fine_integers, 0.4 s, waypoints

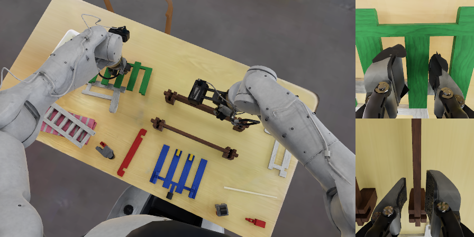R 465 8 124, 0 25 -97, 100 0 0, 20. L 493 398 38, 14 5 -99, 17 -98 -3, 23. Camera 204 42 920, 22 9 -97, 39 -92 0
46542,797,12398,-20857,-20903,-2629,1991,49278,39755,3821,-30830,-2634,-2186,2349

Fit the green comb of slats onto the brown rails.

46536,796,12388,-20874,-20888,-2654,1980,49432,37506,7686,-30833,-2572,-2283,0
